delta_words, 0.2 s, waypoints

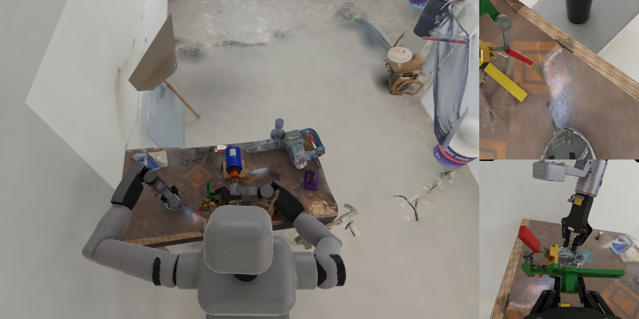R -154 1129 482, -98 21 1, -3 -17 98, 22. L -348 1194 502, 24 97 -4, -67 14 -72, 19. Camera 1292, -2 85 52, 100 3 0

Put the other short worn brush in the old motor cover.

R right 0 tipnear 1 close 22 L right 30 up 40 near 12 tipnear 16 ccw 25 tipright 15 open 1
